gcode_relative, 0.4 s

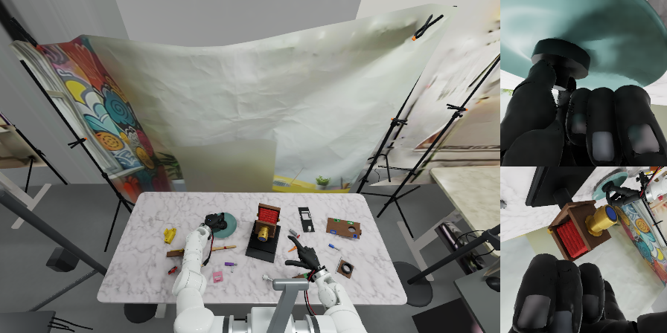R 358 -141 229, 24 95 -19, -97 21 -14, 91, tips -31 -94 215, -10 -210 213, 12 -122 113, 25 -126 115, 25 -115 98. L 630 223 35, 7 -71 -70, 100 10 1, 17, tips -10 152 189, 1 166 190, -9 130 109, -4 127 98, 8 126 85. Camera -88 66 1320, 69 -1 -73, -1 -100 1

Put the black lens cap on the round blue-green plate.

T2 G91 G1 X0.1 Y0.3 Z-0.2 A-0.1 B-0.3 C0.1 S40.8
T2 M100 (thumb) -8.5 -8.6 4.2
T2 M100 (index) -8.8 15.9 6.8
